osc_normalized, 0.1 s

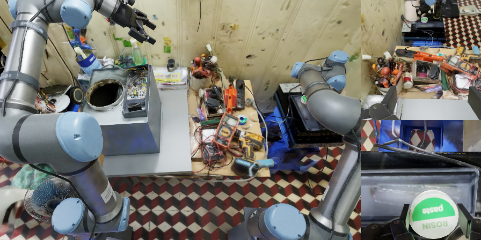R 677 -736 47, 0 0 -100, 100 9 0, 60. L 611 93 507, 7 -77 -64, -100 -8 0, 87. Camera -108 -33 999, 55 3 -84, 3 -100 -1

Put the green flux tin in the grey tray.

[0.000, 0.000, -0.009, 0.000, 0.000, 0.000, 0.55, 0.000, 0.000, 0.000, 0.000, 0.000, 0.000, -1.00]
